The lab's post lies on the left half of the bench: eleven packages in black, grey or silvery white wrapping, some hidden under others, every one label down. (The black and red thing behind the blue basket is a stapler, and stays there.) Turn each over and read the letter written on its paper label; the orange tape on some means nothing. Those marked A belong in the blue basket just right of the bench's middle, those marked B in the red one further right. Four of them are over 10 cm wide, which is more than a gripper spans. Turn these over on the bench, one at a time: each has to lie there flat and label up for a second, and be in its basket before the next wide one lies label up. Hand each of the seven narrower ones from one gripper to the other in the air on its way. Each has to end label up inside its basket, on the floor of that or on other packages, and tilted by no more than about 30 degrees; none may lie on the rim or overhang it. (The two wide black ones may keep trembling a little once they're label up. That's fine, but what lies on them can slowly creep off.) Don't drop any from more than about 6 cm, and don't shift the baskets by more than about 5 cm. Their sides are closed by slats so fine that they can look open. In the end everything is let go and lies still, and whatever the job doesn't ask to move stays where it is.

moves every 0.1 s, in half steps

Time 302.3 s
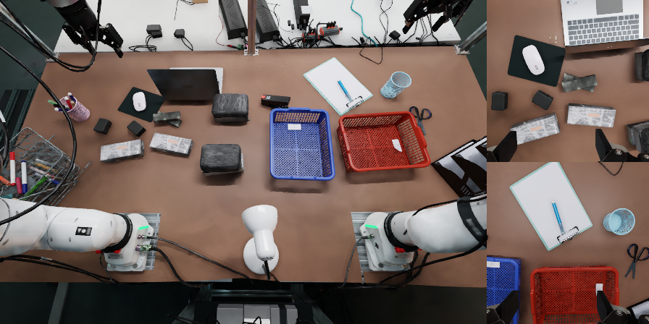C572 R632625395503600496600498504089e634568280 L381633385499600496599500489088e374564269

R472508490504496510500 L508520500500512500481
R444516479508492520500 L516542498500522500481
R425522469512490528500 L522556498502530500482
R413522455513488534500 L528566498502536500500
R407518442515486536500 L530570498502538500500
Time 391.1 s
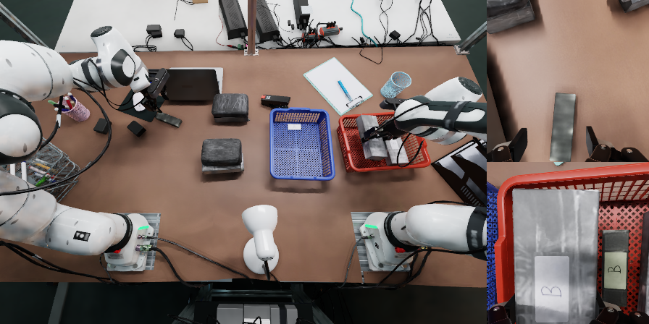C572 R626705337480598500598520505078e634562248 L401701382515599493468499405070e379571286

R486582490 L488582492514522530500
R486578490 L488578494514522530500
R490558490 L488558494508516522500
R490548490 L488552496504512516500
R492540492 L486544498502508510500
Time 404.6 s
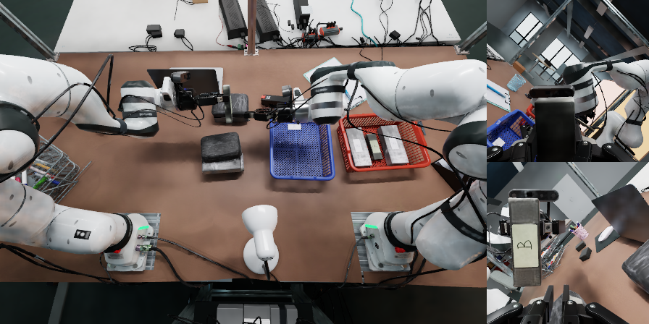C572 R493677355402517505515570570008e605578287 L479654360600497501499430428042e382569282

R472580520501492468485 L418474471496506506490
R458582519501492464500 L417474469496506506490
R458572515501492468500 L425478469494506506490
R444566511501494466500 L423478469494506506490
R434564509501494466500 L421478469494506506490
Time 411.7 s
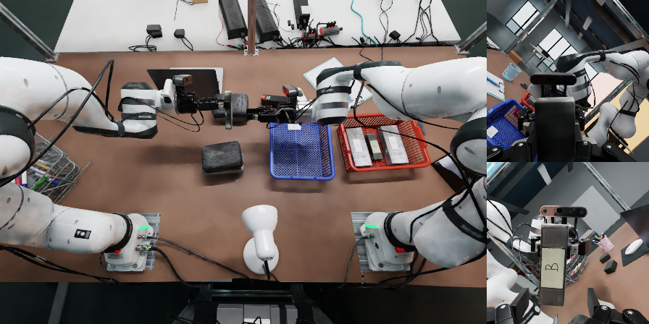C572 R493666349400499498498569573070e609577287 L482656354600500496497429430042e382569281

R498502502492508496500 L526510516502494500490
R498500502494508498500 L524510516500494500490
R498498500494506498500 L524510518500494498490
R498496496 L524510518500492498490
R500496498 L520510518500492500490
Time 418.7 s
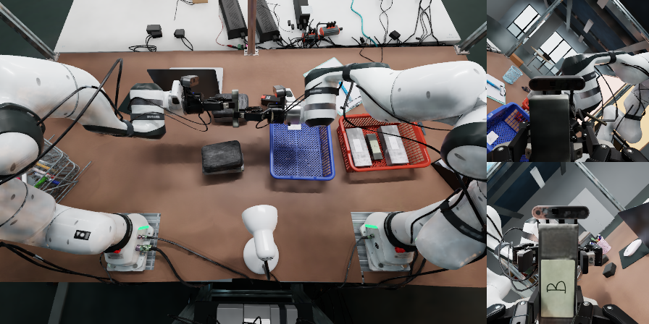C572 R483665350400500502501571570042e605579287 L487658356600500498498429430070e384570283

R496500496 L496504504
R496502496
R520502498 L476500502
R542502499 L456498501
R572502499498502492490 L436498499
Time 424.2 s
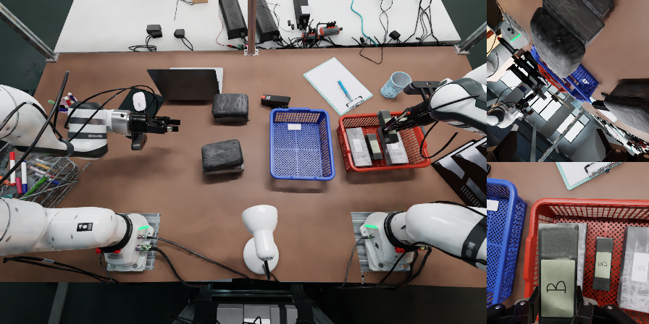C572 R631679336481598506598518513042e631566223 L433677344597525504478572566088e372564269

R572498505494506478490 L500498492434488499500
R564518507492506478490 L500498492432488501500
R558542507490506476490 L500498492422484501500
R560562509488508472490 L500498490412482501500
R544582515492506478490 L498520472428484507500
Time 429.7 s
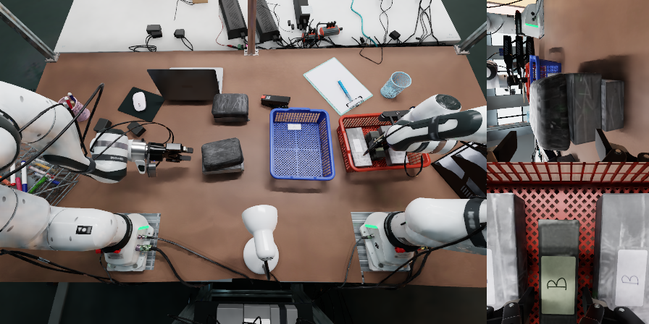C572 R645723336500600500600500506059e638564268 L440702323594534504466594498088e375567278

R500496504
hold
R500478500
R500458500
R500424500
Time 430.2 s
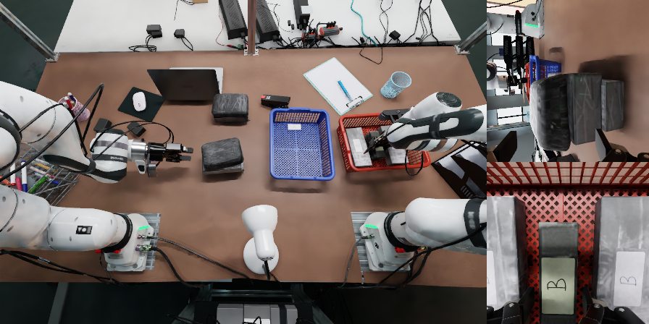C572 R645721336500600498600500506059e637564266 L440702323594534504466594498088e375567278

R500394500
R498362498
R494342496508500502500
R452352491508498502500
R410368487508498504500
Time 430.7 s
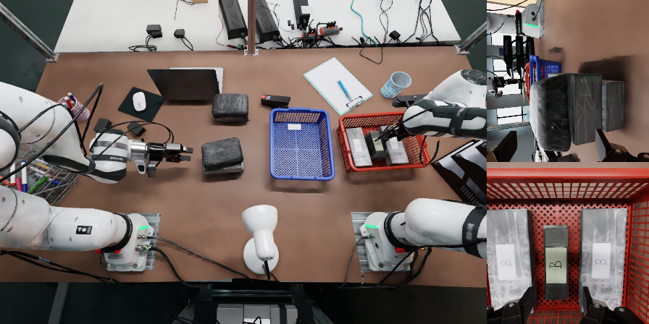C572 R646699337503600497600497505059e631562245 L440702323594534504466594498088e375567277

R384402486508486510500
R378426486506478512500
R386442488504472516500
R418462493504478516500
R416470495504476518471
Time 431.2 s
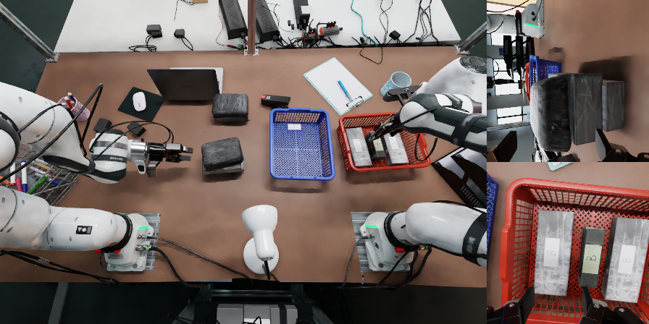C572 R629686335501600499599499516058e629564230 L440702323594534504466594498088e375567277

R408474494504472518471
R392472492504466520472
R410474493504472516489
R406476490504472518500
R402480490504470518500
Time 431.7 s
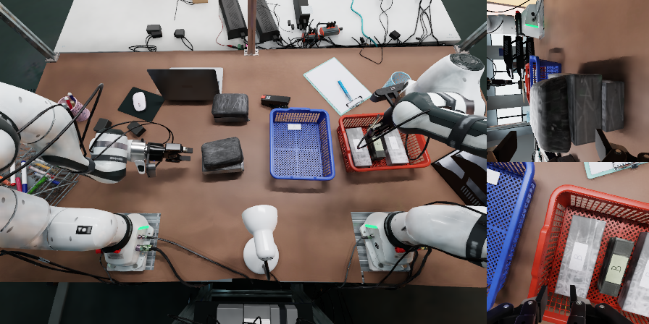C572 R616684335496600499595504531030e630564229 L440702323594535504465594498088e375567277

R390482490506466520500
R410486491504472518500
R406488490506472518500
R402492492506470518500
R388494492506466520500
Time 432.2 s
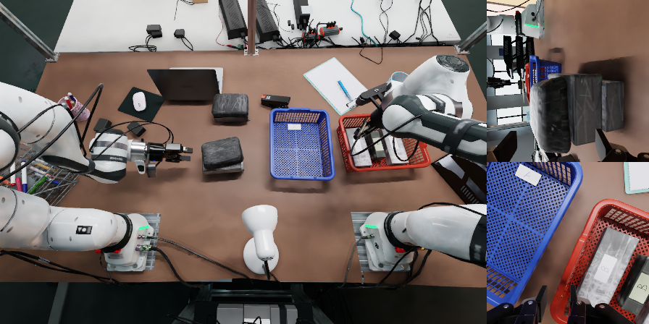C572 R602682332491600499588509546030e632564228 L440702323594535504465594498088e375567277

R408494496506474518500
R406498500506472518500
R400502502506470520500
R386504502506466520500
R406506502504474518500
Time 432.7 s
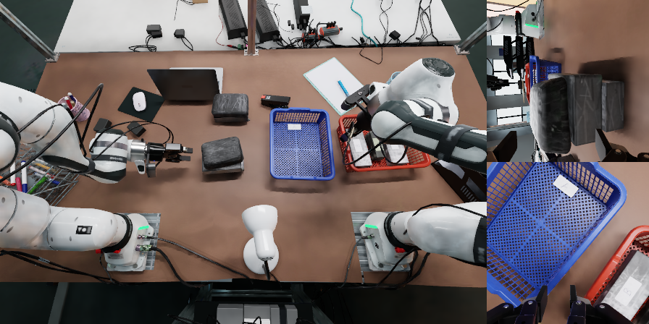C572 R587681331486599500579511560030e633564229 L440702323594535504465594498088e375567277

R402508502504474518500
R396508504504470520500
R384508504504466520500
R404506504502474518500
R400508502504474518500
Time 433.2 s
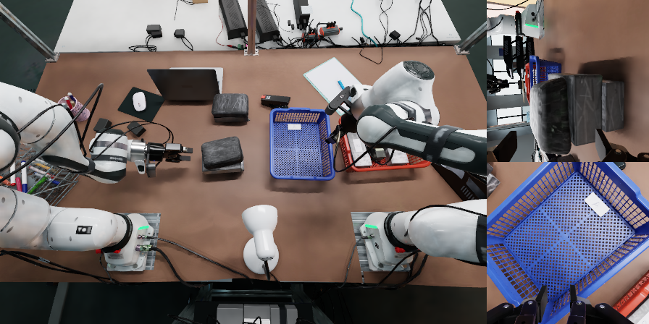C572 R573681330481598500568513572030e633563234 L440702323594535504465594498088e375567277

R396508502504472518500
R384508500506468520500
R404506500504474518500
R402508500504474518500
R398508502506472518500
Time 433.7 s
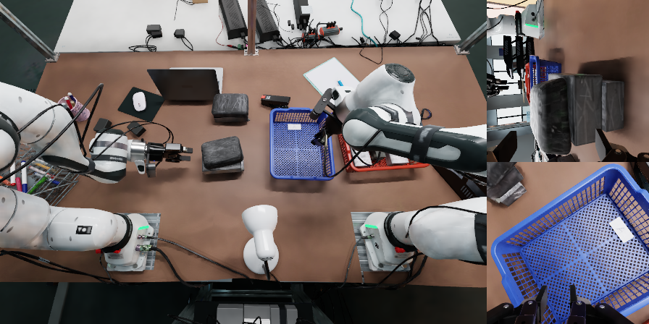C572 R559681329475597500555514583030e631562240 L440702323594535504465594498088e375567277

R386506502508470520500
R406506500504476516500
R404508500504476516500
R398508500506474518500
R386508500508470520500
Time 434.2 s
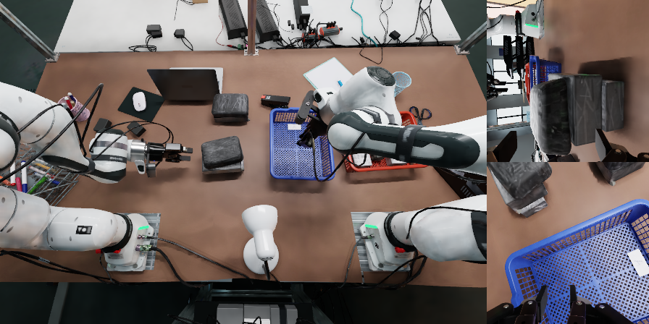C572 R544681328470595500540513591030e628562246 L440702323594535504465594498088e375567277

R408508500506476516500
R404510500506476516500
R400508500508474518500
R388508500508470518500
R408508498506476516500
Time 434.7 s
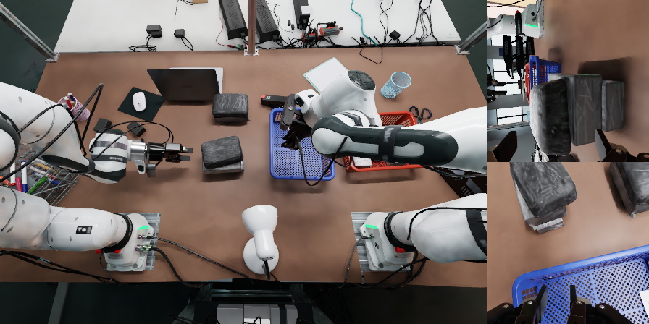C572 R530681327465594500525509596030e624563253 L440702323594535504465594498088e375567277

R406512500506476516500
R402516502508474518500
R390520500510472518500
R410518501506478516500
R410532501508478516500
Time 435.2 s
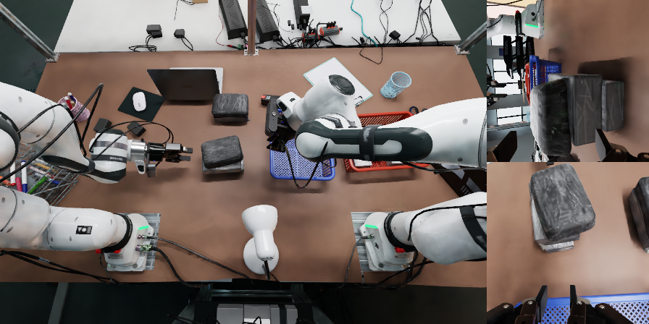C572 R515683326460592499510505599030e619565261 L440702323594535504465594498088e375567277

R410542503510476516500
R406548502512474516500
R422544501508478514500
R436548503504486512500
R452548507502494510500
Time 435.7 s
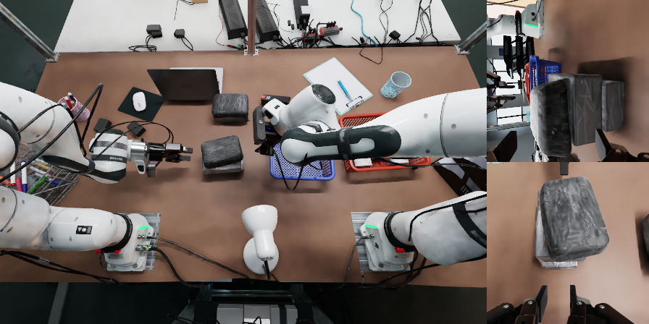C572 R504689325456590498497500600030e613568270 L440702323594535504465594498088e375567277

R460548507500498508500
R464544503500498506500
R468538503502498506500
R472532506502498506500
R476530506502498506500
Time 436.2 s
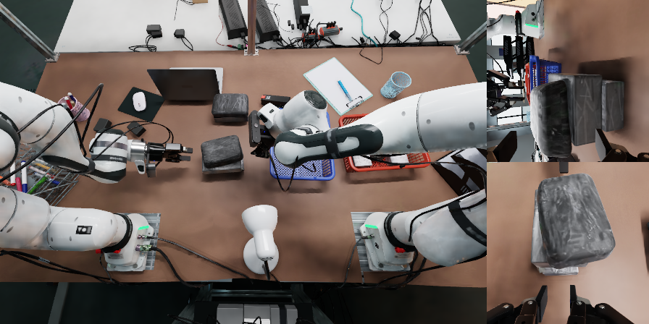C572 R501695325455589498497501600030e609571275 L440702323594535504465594498088e375567277

R478528508502498504500
R478528508504498504500
R478528506504498504500
R482524508504498504500
R486520508
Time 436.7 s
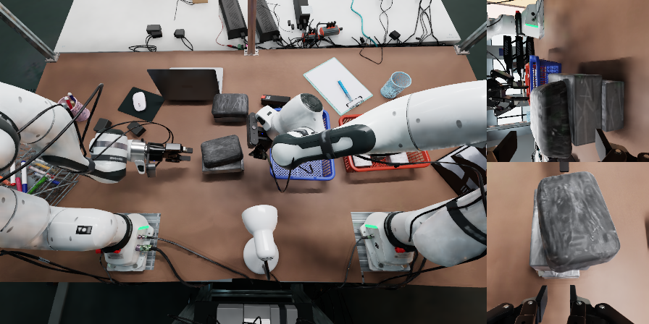C572 R499698325454589497497502600030e607572277 L440702323594535504465594498088e375567277

R488516510
R490514510
R490512510
R492512508
R494510504
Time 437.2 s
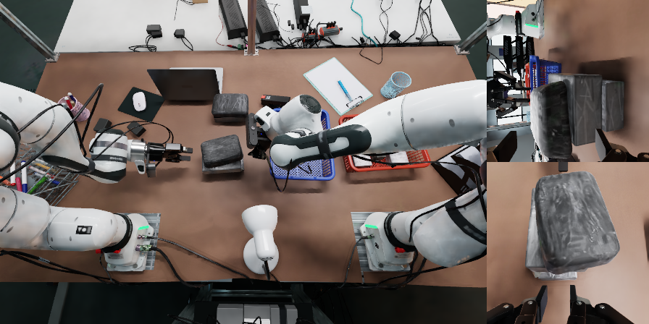C572 R498700326454589498496500600030e606573278 L440702323594535504465594498088e375567277

R496504502
hold
R500496500
R502496498
R502496498
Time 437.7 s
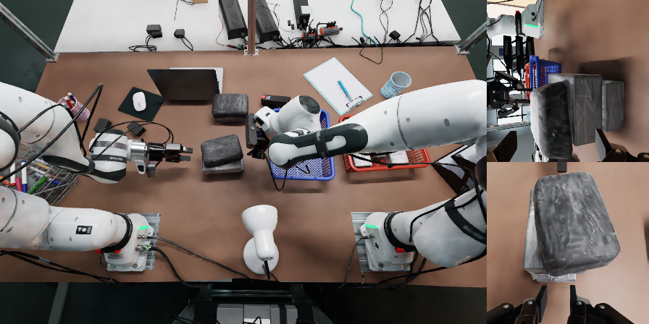C572 R497700326453588498496500600030e605574279 L440702323594535504465594498088e375567277

R502498498
R502498498
R502498498
R502498498
R504498498
R504498498
R504498498
R504502514500492500500 L524508494500496500500
R504506528500484500500 L546516489500492500500
R503512542500478500500 L558514493500492500500
R503516552498476500500 L558516495
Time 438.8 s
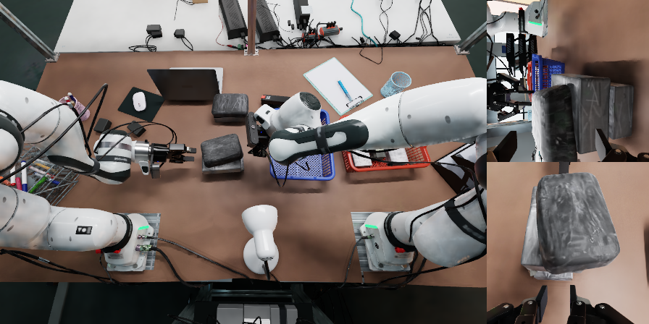C572 R498700329453588497489498599030e606575280 L445702322594533505467594496088e376567278

R499524558496474500500 L540514497
R497528560496472500500 L522514504506496504500
R481526542496480498500 L510514506506496504500
R468524523496488498500 L506514506506496506500
R456520505498492498500 L506514506506496506500
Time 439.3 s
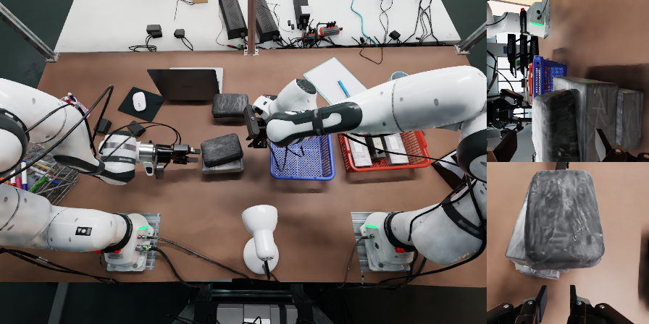C572 R496702336453588490478499598030e605578287 L448702322594532504468595495088e378568279

R450516495498494498500 L506512506506496506500
R448514491 L508510504506496504500
R448512493 L506508500
R448512497 L504504498
R448514499498502494500
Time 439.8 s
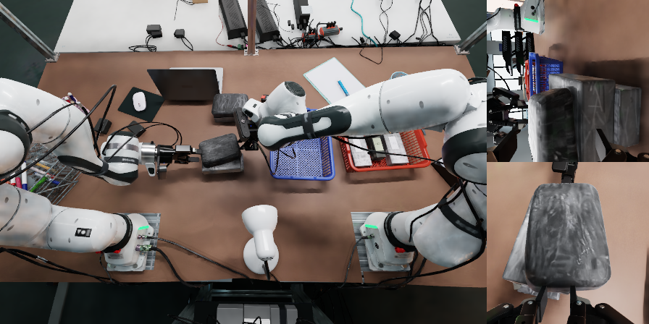C572 R487702333452587489476499597030e600581288 L449704323594534507466594497088e379568279

R448516497498502494500
R448516497498502494500
R462516501498500494500
R478516506498500494500
R490516510498502494500 L500486498
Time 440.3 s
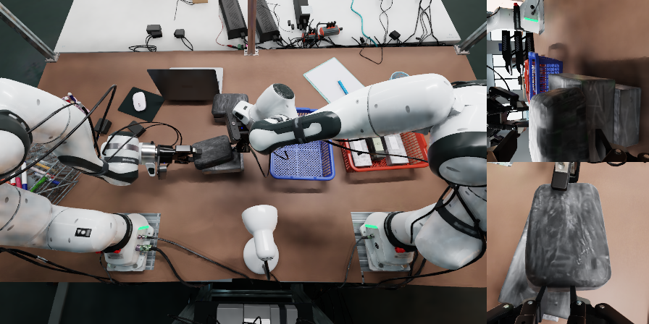C572 R480702331452587489475499597030e596584288 L449704323594534507466594497088e379568279

R498516512498502494500 L502474498
R514508514500502494500 L506458500
R530502514500502494500 L510442500
R550482519 L510438500
R572464521 L506438496
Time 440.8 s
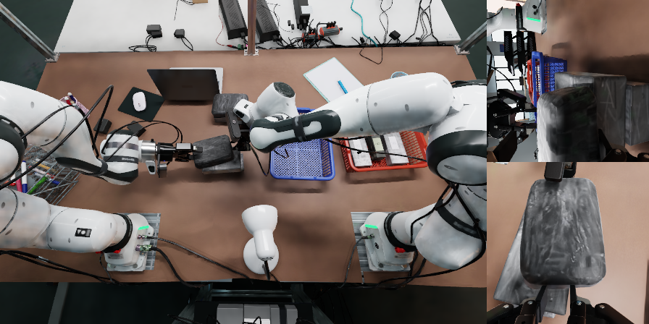C572 R482702334453587489477499597030e597584288 L451700324594534507466594499088e379566276

R570462515 L502450492
R572446507 L500462490
R570438497 L498474488
R554450487 L498480490494500500460
R542466485 L498482492494500500460
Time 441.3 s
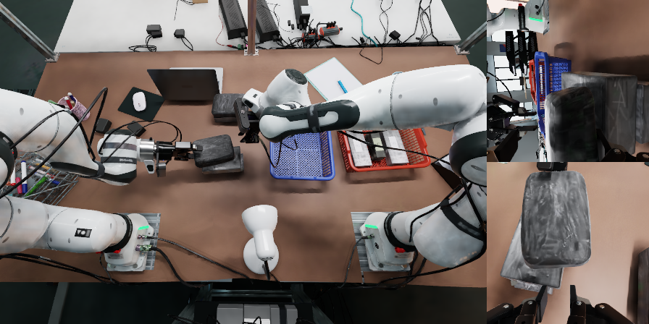C572 R490694338454588490478499597030e603579286 L451697324594534507466594499078e379565270

R532482483 L498482494494500500460
R524494482 L498482494496500500460
R522498484 L498486492498500500460
R520496486 L498490492500502500460
R518494490 L498494494500502500460
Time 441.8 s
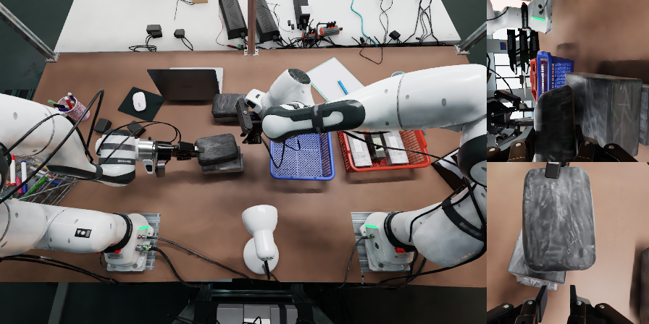C572 R491694337454588489477500597030e604577285 L451695323594534507466594497046e378564267

R514492494 L500498498500502500460
R508492496
R502496498
hold
hold
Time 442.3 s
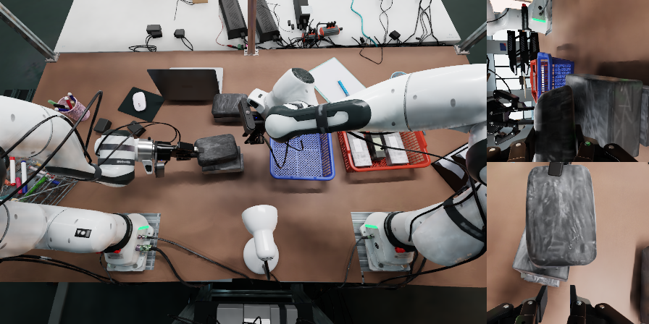C572 R494692336454588489476500597030e606576283 L451694322594534507466594497046e378564265

R496504502 L500478502
R496504502 L500452504
R496502502 L482434518500500504490
R496502502 L463420531502502506490
R496502502 L453424537504500508490
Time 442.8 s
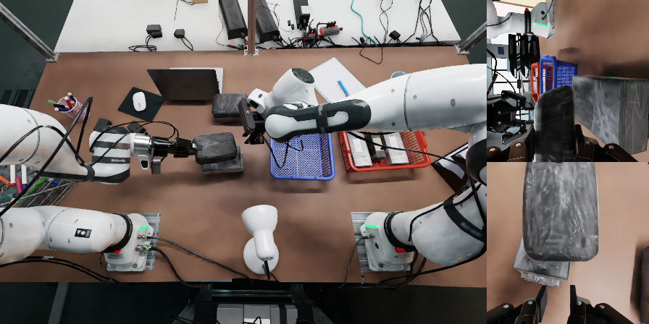C572 R494692336454588489476500597030e606576283 L449687324593536503464593496045e377562258

R496502502 L445446561504500510490
R496502502 L445470577504500512490
R496502502 L444488591502502514490
R496502502 L448502601500502516490
R496502502 L450510607500502516490
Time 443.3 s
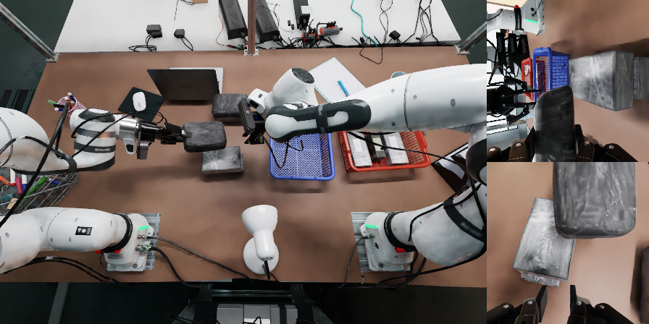C572 R494692336454588489476500597030e606576283 L439681335589546503454589499045e375562252

R496502502 L456518605498504514490
R496502502 L467522583498504510490
R496502502 L471524576496504508490
R496502502 L475524566496502506490
R496502502 L475522562496502506490
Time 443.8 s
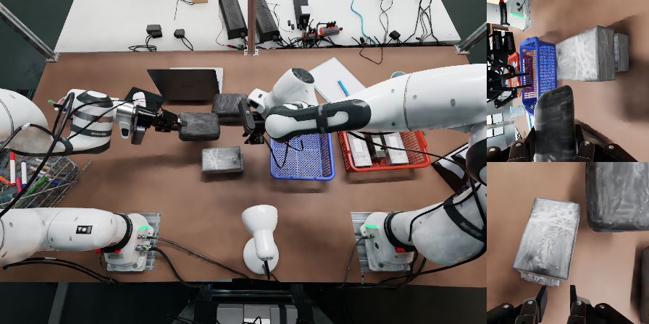C572 R494692336454588489476500597030e606576283 L434681345585553501447585501045e375562259

R496502502 L477520556
R496502502 L479518550498502502490
L481518544498502502490
L483518540
L483518538498502502490
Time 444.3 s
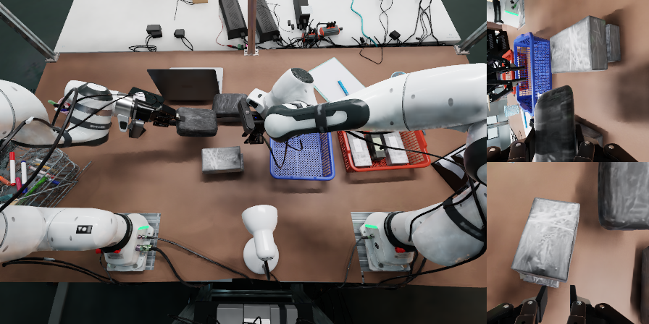C572 R493693336454588489477500597030e606576284 L431682351582557500443582501045e374563263

L483518538
L483518538498500502490
L487518532
L490518526
L492518522
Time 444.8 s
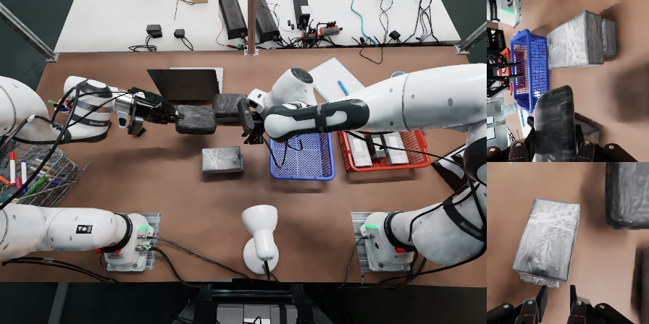C572 R493693336454588489476500597030e605576284 L430682354581558500442581502045e374563265

L492518520
L492518520
L494516516
L496514512
L500506506
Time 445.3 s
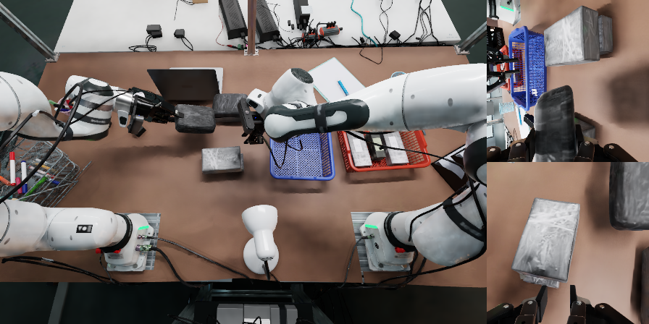C572 R493693336454588489476500597030e605576284 L429684357581558500442581500045e374564268

hold
L502494496
L502492492
L500492492
L500494494
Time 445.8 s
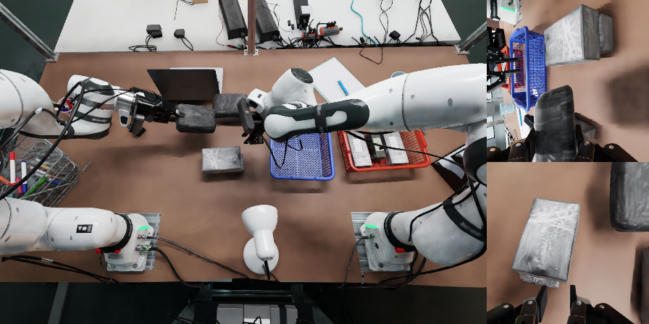C572 R493693336454588489476500597030e605576284 L429685357582558499442582500045e374564270

L498494494
L498494494
L498496494
L498496494
L500496494
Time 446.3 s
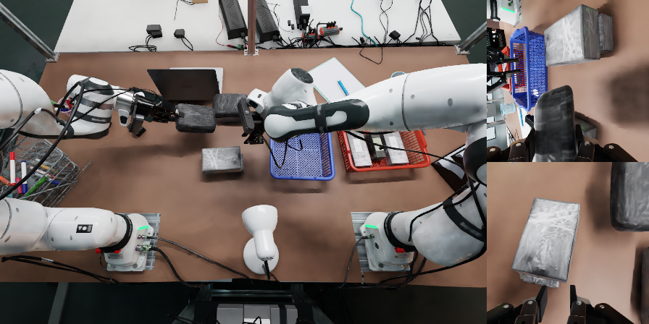C572 R493693336454588489476500597030e605576284 L429684357582557499443582501045e374564270

L500498494
L500500494
L500502494
L500502496
hold
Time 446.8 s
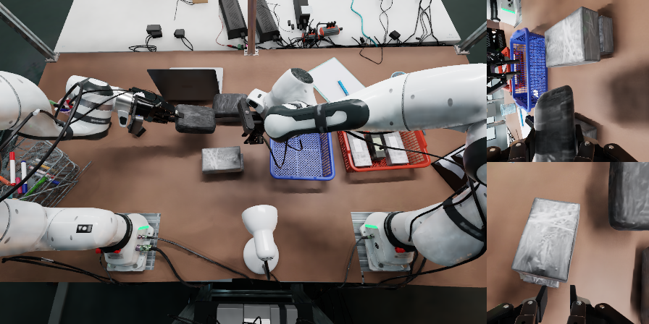C572 R493693336454588489476500597030e605576284 L429684356582557499443582501045e374564269

hold
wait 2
R502494508494512502500 L518518508514504506490
R502490518488524504500 L536534517528510512490
R502486526482536506500 L536534515560534513490
R502484530480540508500 L534526511586556507490
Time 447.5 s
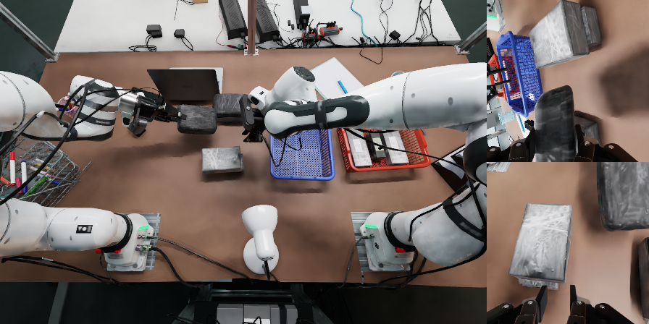C572 R493692338452587489487505599030e606576284 L431687357579562501440577523045e375564268

R499484532480542508540 L524518508602572504490
R499484532480542510540 L512514510608578502490
R495490532478542510540 L510512512610580504490
R493496534476542510540 L510510514610582504490
R487504532476542510532 L510510514610582502490
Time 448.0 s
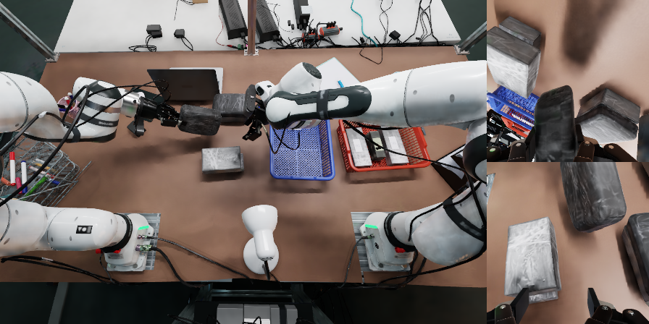C572 R492690343445583491510517598070e606576285 L432687356578562502467539586045e375564268

R481510532476542510518 L512508514612582502490
R476520530474542510506 L512508514612584502490
R472526530472542510500 L512508514610584502490
R470528528472542512500 L512508514610584502490
R468528525472540512500 L512506514610584502490
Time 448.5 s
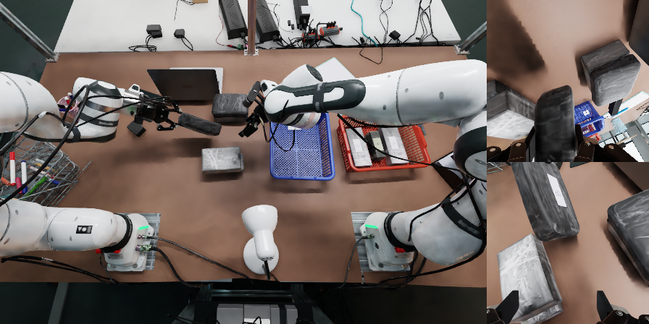C572 R490692347439579494535534587089e605579288 L432688356578563502529461588045e376564268

R466528523472540512500 L514506512610584502490
R466526521472540512500 L514506512610584502490
R466526521470540514500 L534520519588566507490
R468526521470538514500 L552536525570544513490
R468526521468538513500 L569552531556528519490
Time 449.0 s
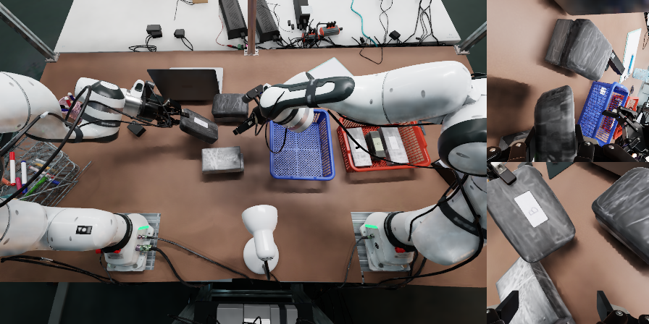C572 R485696349433574495551551570089e602583292 L434689358576565506561426530045e376564269

R470526524468538513500 L581564531548522523490
R470526524468538513500 L564574521532514517490
R470526524468538513500 L544578519516506508490
R470524524468538513500 L524566520506500502490
R470524524466538515500 L514556526
